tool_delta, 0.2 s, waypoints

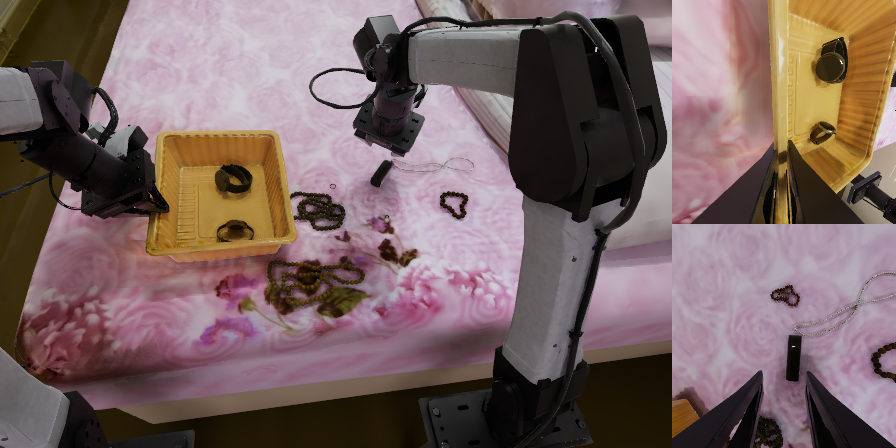R 120 476 549, 8 92 39, 90 10 -42, 45. L -242 482 386, 36 90 24, 89 -40 20, 11. Camera 561, 5 79 61, 100 -7 0

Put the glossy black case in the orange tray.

R500509510495500504499 L500500500500500500496
